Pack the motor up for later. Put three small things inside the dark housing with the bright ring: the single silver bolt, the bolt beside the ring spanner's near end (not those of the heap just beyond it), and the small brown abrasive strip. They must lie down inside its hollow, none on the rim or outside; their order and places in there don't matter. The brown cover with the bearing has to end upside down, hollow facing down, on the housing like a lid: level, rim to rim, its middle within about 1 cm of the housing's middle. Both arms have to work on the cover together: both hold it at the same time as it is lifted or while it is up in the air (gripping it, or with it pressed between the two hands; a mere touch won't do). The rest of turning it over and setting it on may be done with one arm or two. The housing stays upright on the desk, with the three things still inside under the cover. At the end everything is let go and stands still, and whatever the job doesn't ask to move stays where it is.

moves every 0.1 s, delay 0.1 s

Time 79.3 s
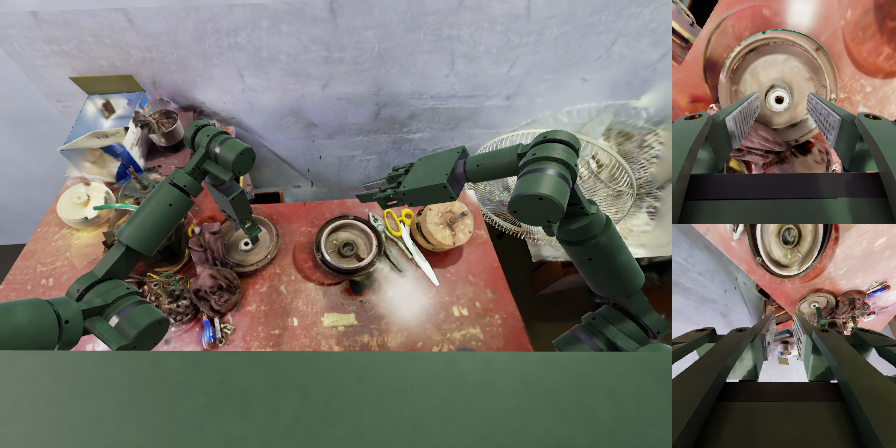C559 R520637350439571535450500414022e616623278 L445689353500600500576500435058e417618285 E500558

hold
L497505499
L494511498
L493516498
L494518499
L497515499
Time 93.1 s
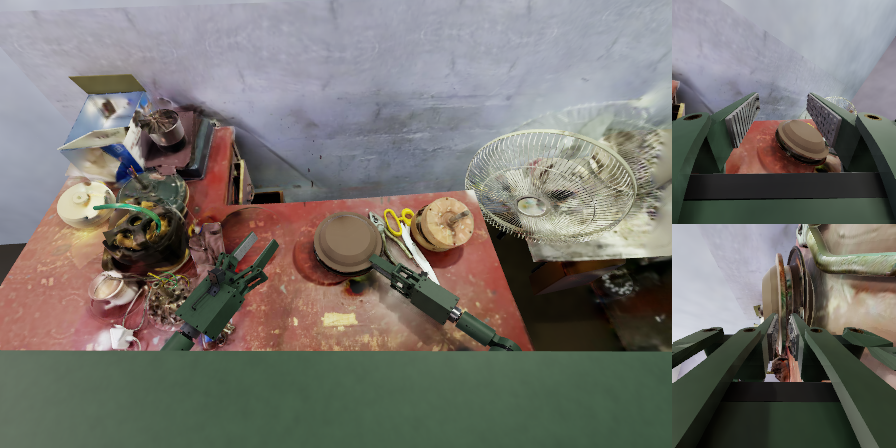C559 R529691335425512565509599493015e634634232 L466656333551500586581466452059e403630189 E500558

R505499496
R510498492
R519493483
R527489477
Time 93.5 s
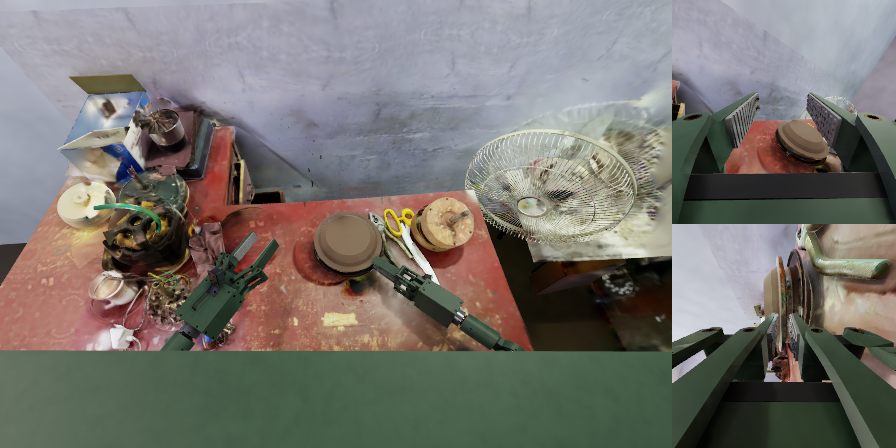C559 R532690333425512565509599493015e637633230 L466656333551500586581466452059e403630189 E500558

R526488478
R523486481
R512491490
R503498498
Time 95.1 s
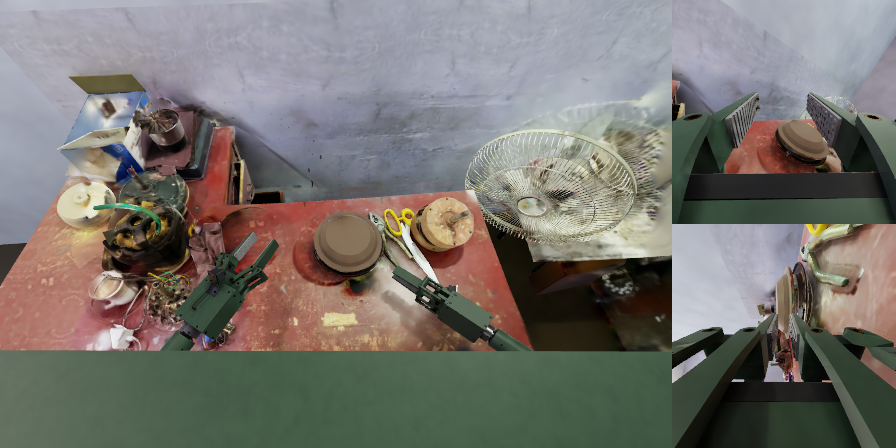C559 R542685324425512565509599493015e647627222 L466656333551500586581466452059e403630189 E500558

done
